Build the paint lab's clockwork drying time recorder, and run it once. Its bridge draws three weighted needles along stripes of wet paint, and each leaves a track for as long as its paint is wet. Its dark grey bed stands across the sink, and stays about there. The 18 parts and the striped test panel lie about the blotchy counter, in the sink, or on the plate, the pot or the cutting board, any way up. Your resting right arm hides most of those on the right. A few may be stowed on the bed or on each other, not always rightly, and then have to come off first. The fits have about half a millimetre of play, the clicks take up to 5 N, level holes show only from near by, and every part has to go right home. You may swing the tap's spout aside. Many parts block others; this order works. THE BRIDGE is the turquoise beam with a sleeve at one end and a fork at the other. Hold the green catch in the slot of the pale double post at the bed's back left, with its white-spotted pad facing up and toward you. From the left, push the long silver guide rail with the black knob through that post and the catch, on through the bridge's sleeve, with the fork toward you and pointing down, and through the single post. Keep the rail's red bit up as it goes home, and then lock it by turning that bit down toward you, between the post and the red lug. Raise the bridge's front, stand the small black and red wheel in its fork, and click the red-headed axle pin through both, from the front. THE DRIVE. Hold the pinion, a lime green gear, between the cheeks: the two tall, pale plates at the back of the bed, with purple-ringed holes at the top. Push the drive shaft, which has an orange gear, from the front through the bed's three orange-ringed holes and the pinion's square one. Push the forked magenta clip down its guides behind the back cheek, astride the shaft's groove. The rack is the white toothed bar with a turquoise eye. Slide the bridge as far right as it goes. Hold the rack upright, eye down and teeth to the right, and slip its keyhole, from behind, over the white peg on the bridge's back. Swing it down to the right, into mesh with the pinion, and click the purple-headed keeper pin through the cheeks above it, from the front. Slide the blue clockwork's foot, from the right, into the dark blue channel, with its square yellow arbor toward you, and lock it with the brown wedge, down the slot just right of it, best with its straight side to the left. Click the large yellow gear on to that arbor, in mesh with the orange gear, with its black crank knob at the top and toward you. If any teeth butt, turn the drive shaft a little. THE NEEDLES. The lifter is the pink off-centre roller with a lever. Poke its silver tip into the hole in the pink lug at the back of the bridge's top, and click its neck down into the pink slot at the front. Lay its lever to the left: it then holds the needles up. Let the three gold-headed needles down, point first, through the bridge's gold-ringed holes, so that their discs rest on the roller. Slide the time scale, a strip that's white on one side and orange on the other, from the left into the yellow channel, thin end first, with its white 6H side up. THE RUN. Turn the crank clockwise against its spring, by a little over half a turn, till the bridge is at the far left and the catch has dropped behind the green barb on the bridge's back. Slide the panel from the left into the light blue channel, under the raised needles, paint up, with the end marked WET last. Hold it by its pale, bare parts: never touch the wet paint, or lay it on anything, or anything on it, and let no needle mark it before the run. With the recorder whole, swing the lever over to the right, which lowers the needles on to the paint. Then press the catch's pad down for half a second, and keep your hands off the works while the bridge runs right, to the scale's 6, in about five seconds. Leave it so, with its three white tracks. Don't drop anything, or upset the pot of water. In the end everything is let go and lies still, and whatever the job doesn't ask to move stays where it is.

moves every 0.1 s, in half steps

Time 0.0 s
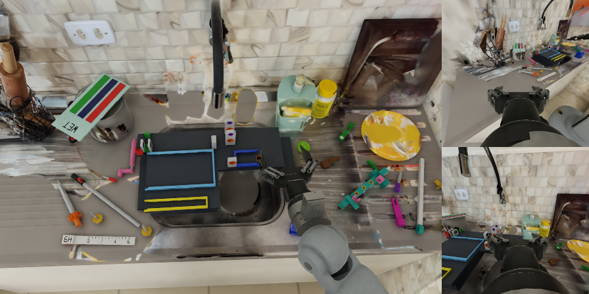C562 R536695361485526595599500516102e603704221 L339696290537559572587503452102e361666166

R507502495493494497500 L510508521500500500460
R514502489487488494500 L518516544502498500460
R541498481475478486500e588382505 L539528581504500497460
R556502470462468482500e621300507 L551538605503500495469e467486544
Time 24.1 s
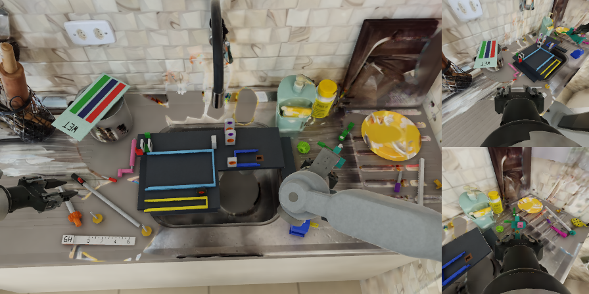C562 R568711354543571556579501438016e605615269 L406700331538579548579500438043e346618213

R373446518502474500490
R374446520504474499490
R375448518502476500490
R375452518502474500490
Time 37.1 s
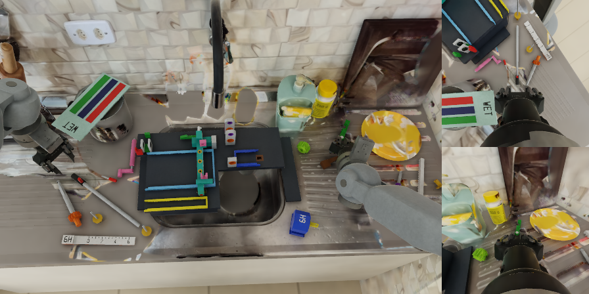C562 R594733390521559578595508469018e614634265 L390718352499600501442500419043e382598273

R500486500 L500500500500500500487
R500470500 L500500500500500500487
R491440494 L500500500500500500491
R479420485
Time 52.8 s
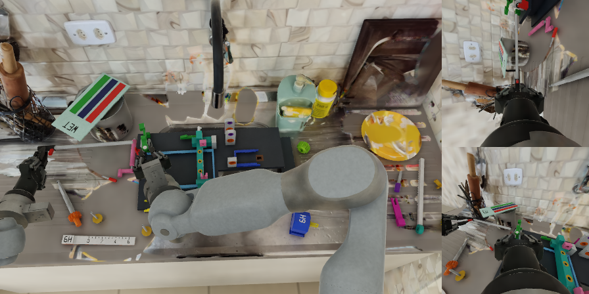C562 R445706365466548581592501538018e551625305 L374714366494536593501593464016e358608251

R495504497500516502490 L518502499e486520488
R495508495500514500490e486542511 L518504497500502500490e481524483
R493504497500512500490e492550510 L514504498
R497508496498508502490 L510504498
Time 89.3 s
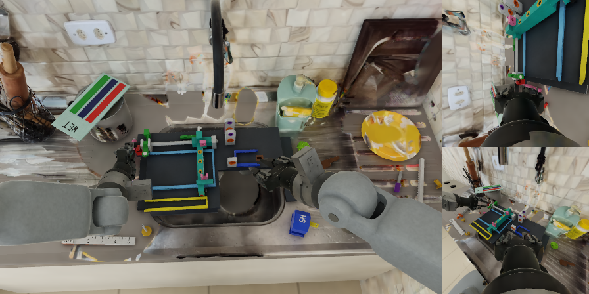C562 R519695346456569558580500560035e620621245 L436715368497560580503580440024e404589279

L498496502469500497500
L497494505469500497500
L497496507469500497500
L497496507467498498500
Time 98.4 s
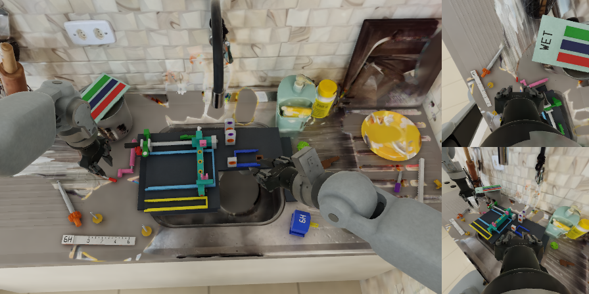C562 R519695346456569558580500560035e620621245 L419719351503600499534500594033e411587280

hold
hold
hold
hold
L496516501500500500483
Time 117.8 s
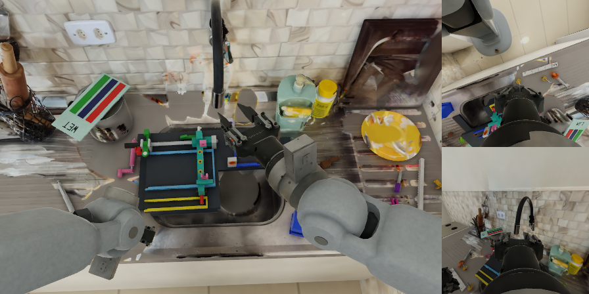C562 R501641352453529583587502548044e616610244 L449709304495598520403490524015e411565248

L463502486506434489500
L461502489508434488500e456508492
L461502489508434488500e440516496
L467506485505434485500
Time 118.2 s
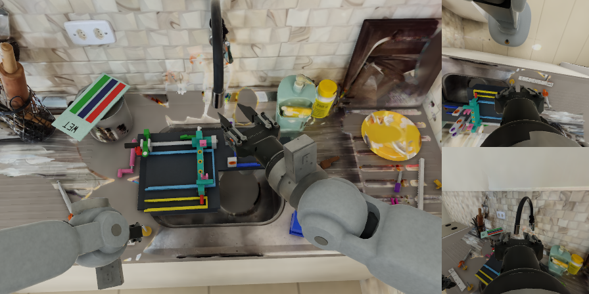C562 R501641352453529583587502548044e616610244 L442709302494597523403500474015e404566245

L466504490505434485500
L462502492508434486500
L462502492508434486500
L466504492507436484500e450518493
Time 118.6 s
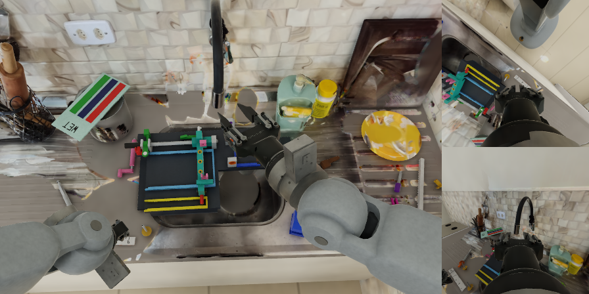C562 R501641352453529583587502548044e616610244 L435709301493596526428513432015e398567243

L467504496509434484500e448520493
L467506496507434484500
L465506496507436484500
L467506498509434482500
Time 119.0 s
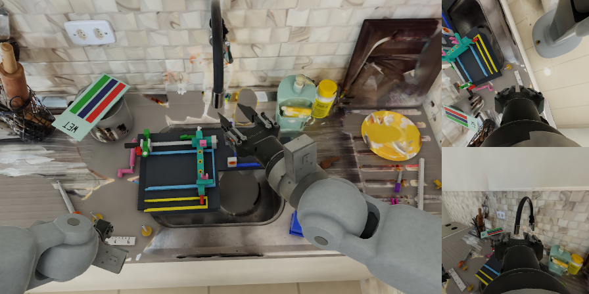C562 R501641352453529583587502548044e616610244 L429710301492595529471525408015e388571241

L467506496509434482500e482504481
L467506498509436482500e495498481
L462504503509436484500
L466508502509434480500
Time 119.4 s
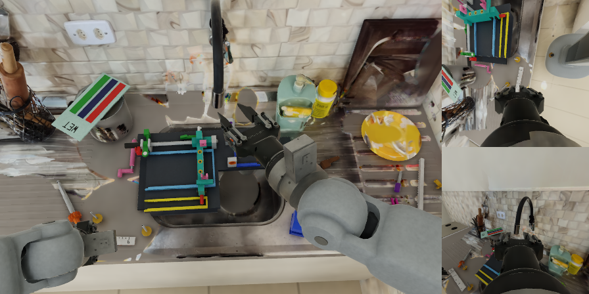C562 R501641352453529583587502548044e616610244 L423711301491595531522532408015e383573238

L468508504509436480500e495498485
L467506506509436480500e510490486
L465506508511436482500
L465508510511436482500
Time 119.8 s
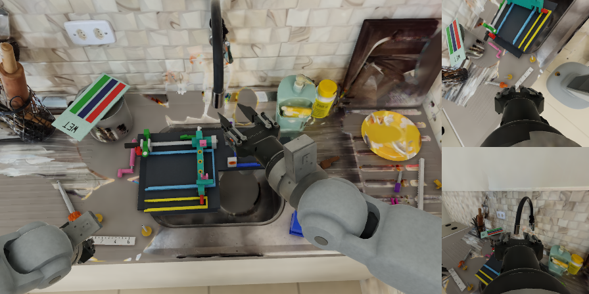C562 R501641352453529583587502548044e616610244 L417712303490594534566532432015e382573235

L469510508510436478500e519486495
L469510509510436478500e520486497
L462506515511436480500
L468510516510438478500
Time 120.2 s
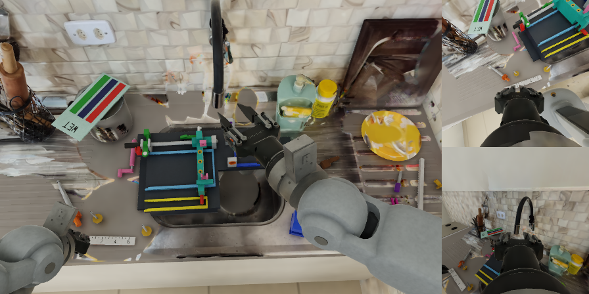C562 R501641352453529583587502548044e616610244 L412714305489593536594521473015e381573234

L470510515512436478500
L470512515510436478500
L472514515510438476500e421564490
L471514519512438476500e402584483
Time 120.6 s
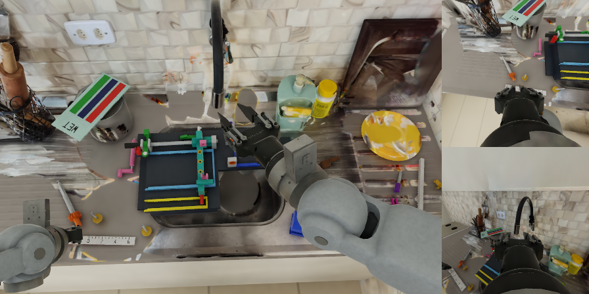C562 R501641352453529583587502548044e616610244 L406717309487591539598505520015e370583233

L479514518512438474500
L481512518510448478500
L486512515509458480500e414626474
L492508510506472487500e444596481
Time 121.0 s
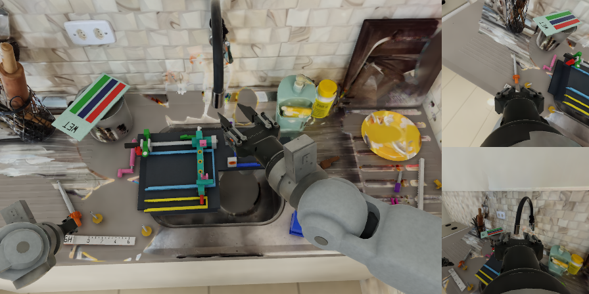C562 R501641352453529583587502548044e616610244 L402719312487590541584489553015e353604228

L497504507503482493500
L499500504502492498500
Le489522496
Le491522494
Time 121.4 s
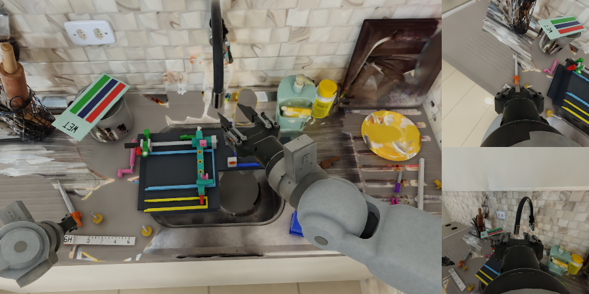C562 R501641352453529583587502548044e616610245 L402719313486590541581486557015e350610227

hold
hold
hold
R494504509500500500494
R489506518500502500494
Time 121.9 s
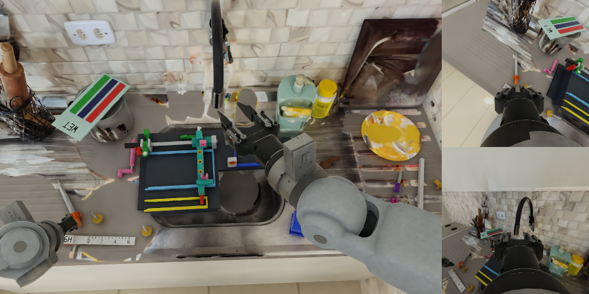C562 R501641353453529584588502548041e615609246 L402719313486590541581486557015e349611227

R481514532
R478518536
R484516527
R486512523
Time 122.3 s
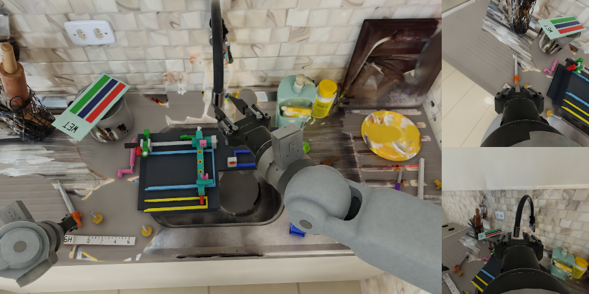C562 R497644359454529584588502548039e611605252 L402719313486590541581486557015e349611227

R484510523
R485512521
R489510516
R490508514
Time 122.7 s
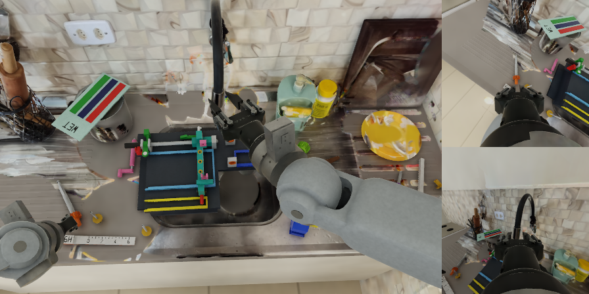C562 R495645363454529584588502547039e608604256 L402719313486590541581486557015e349611227

R490508512
R490508512
R490508512
R492506510
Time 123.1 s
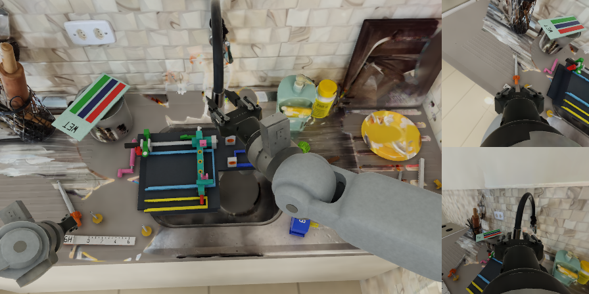C562 R494646365454529584588502547039e606603258 L402719313486590541581486557015e349611227

R495504505
R496502501
R496502499
R496502499
R498504498
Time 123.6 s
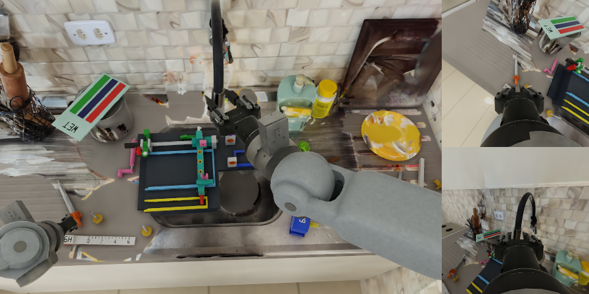C562 R493646366454529584588502548039e606603259 L402719313486590541581486557015e349611227

hold
R504502499
R510502500500498500500
R512502500
R517502503
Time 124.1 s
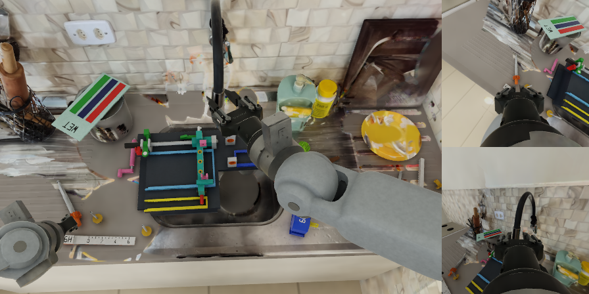C562 R494647366453529583587502549039e607604258 L402719313486590541581486557015e349611227

R517498503
R519500503500500500500
R521498502
R521498504500500500500
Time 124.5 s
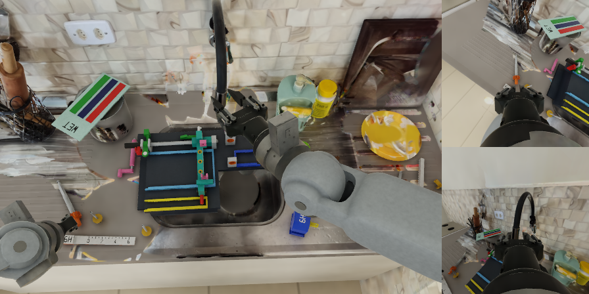C562 R497647366452529583587502550039e609605256 L402719313486590541581486557015e349611227

R517500503
R513500504
R509500503
R507500503
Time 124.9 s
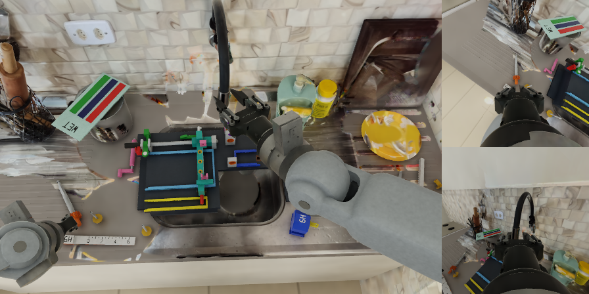C562 R498646366452529583587502550039e610606255 L402719313486590541581486557015e349611227

R507500503
R507500503
R504500501
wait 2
R513500504500498500500
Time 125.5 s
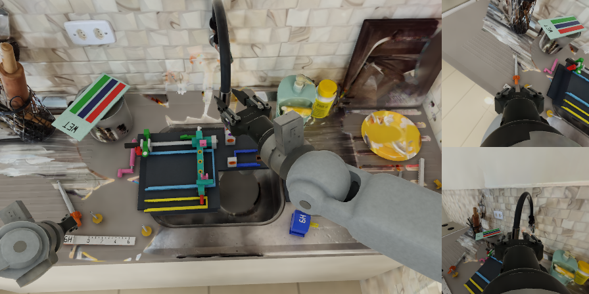C562 R499647366452529583587502550039e611607254 L402719313486590541581486557015e349611227

R523500504
R544500510500496500500
R557498512500492500500
R571498522500494502500
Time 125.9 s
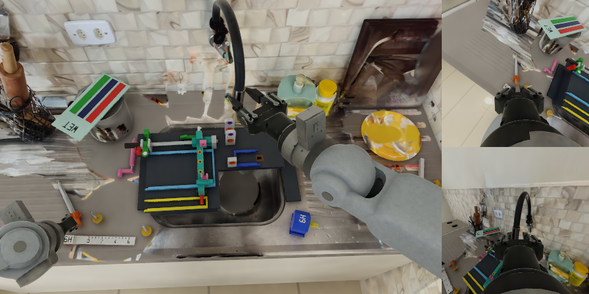C562 R507647367448529580584501555039e615612248 L402719313486590541581486557015e349611227

R571498524500496502500
R570498528500496502500
R566498531500494502500
R567498535500494500500
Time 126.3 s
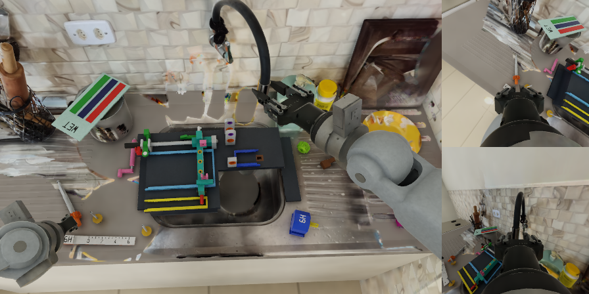C562 R520647372443529577581501559039e619618243 L402719313486590541581486557015e349611227

R566498539500496500500
R562498542500496502500
R556500541500496500500
R540502530
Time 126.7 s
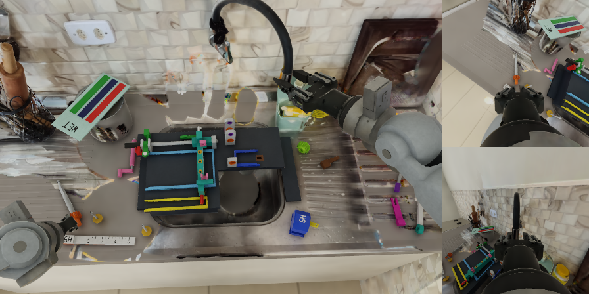C562 R532646379441529575579501562039e620619243 L402719313486590541581486557015e349611227

R527502526500498500500
R520502523500494500500
R525502526
R515502516
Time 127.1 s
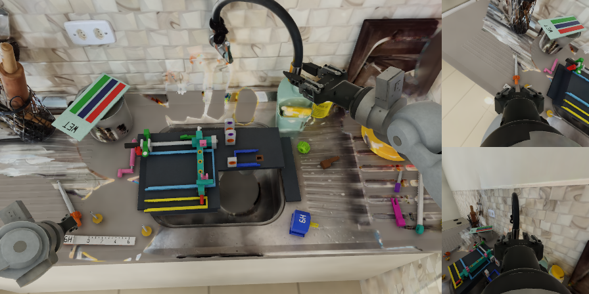C562 R536646384439529574578501563039e619618245 L402719313486590541581486557015e349611227

R508502513500496500500
R506502513
R511502514
R506502509
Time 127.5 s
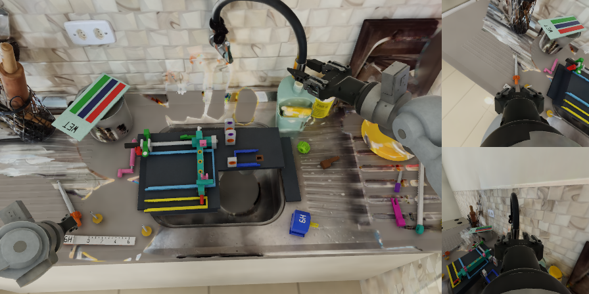C562 R539646386438528573577502564039e618617247 L402719313486590541581486557015e349611227

R504502510
R504502511500496500500
R504502511
R504502510
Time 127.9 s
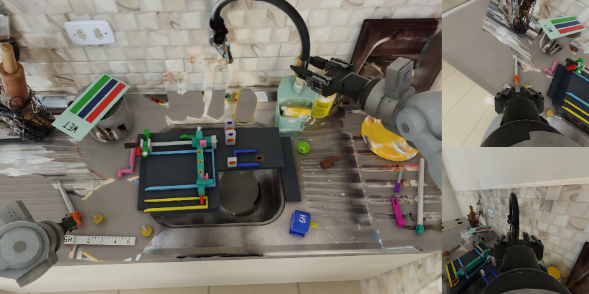C562 R540646388437528572576502565039e617617249 L402719313486590541581486557015e349611227

hold
R494502499
R494502499
R494502499
R496500499
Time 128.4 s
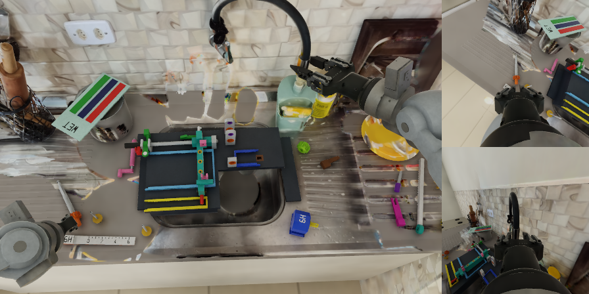C562 R540646388437528572576502565039e617617249 L402719313486590541581486557015e349611227

hold
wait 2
R505496491 L500500500500500500509
R511492484 L500500500500500500509
R526486465 L500500500500500500507e482546491
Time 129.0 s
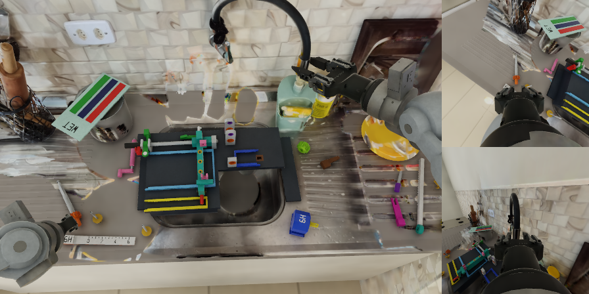C562 R542645386437529572575501566039e618618246 L402719313486590541581487557022e349612227

R536484453500500498500 Le476562488
R535504443502490487500
R528524438506482475500
R525556435505476460500 Le484552491
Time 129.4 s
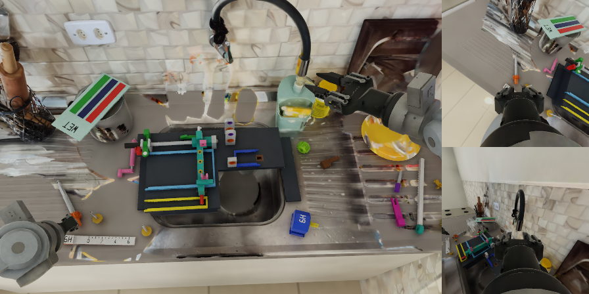C562 R548649374435537566568488573039e622622238 L402719313486590541581486557023e347617226

R518572432508468452500 Le482562489
R516578440507464450500
R517580448507466448500
R517580458507466446500
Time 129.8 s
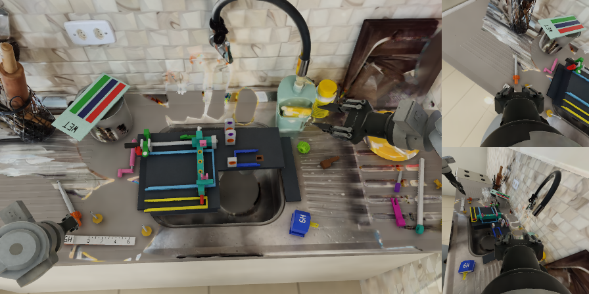C562 R552667362439559553537463585039e622621237 L402719313486590541581486557023e345623225

R510578464507464448500 Le490540492
R510582478507464448500 Le491540494
R511584484507464446500
R511588494506464444500
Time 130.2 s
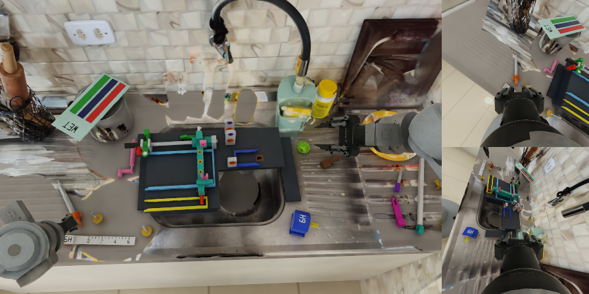C562 R555684358454578543496450586039e618613242 L402719313487590541581486557023e344627224

R508588501507462446500
R510588512505462446500
R512590520505464446500
R512588534506466444500 Le497518496
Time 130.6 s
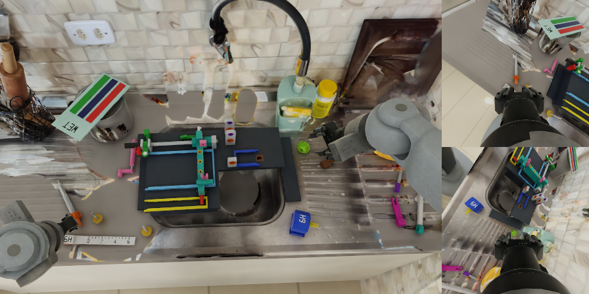C562 R558701362477590538453455576039e608604256 L402719313486590541581486557023e344628224

R511588541506464444500 Le497518496
R509578541506468452500
R509570537503474459500
R508548525501484473500
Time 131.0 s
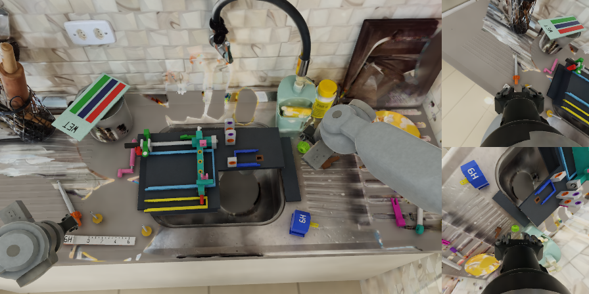C562 R560716370499592540426472562039e595599271 L402719313486590541581486557023e344630224

R505528515501490484500
R508512509503496491500
R503504504
hold
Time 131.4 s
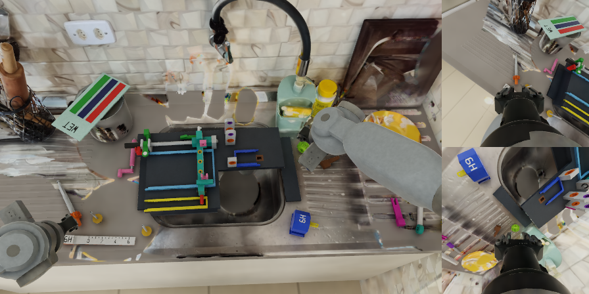C562 R560718372502591541423476559039e591599274 L402719313486590541581486557023e344630224

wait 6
L497514505
L494528511
L489542516
L489544516
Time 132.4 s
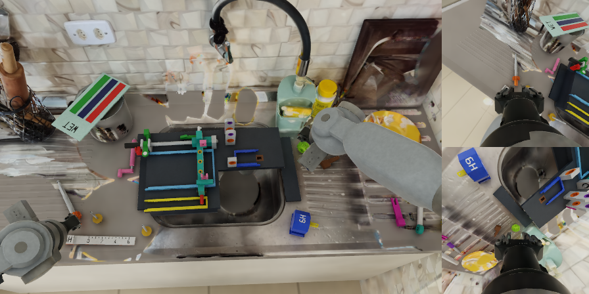C562 R561718372503591541423476559039e591599274 L401725316487590541581486557023e344628227

L488540512
L491524508e501508516
L494520509e500512514
L496518511
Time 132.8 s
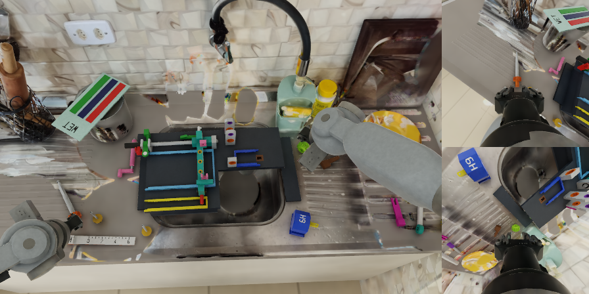C562 R561719372503591541423476559039e591599274 L400730317487590541581486557023e345628230

L496518511
L495514509
L495510507
L497510507e499512508
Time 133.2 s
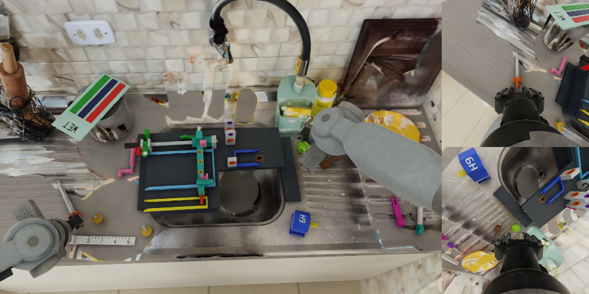C562 R561719372503591541423476559039e591599274 L399733319486590541581486557023e345627233

L497510507e499514508
L497510507
L497508507
L499504504
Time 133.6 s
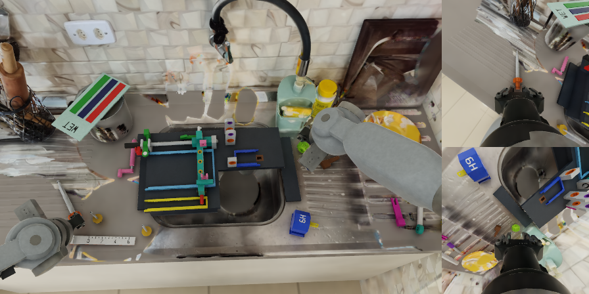C562 R561719372503591541423476559039e591599274 L399735319486590541581486557023e345628234

hold
hold
hold
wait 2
L498500502500500500477
